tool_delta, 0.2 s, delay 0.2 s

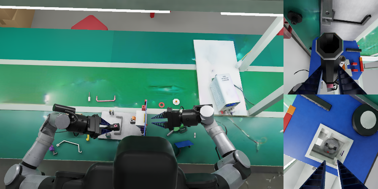R 77 1053 319, -93 36 6, 12 47 -88, 24. L -159 1060 277, 72 70 4, -9 4 100, 30. Camera 1227, 1 91 41, 100 -1 0

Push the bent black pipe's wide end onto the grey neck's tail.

R500500500500500500499 L498534534508481507470
